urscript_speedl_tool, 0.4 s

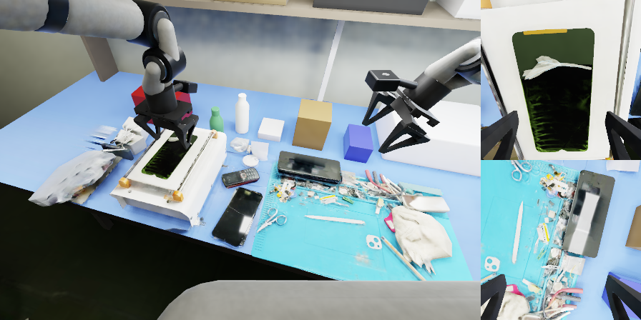R 288 319 392, -45 89 -1, 1 1 100, 89. L -159 360 422, -1 100 1, 93 1 -37, 77. Base. Camera 511, 0 71 70, 100 0 0

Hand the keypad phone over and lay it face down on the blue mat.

speedl(in_tool([0.000, 0.000, 0.000, 0.00, 0.00, 0.00]), a=5) # right
rq_move(2) # right
speedl(in_tool([0.084, 0.196, -0.023, -0.01, -0.02, 1.20]), a=5) # left
rq_move(40) # left
set_base([0.000, 0.000, 0.002])
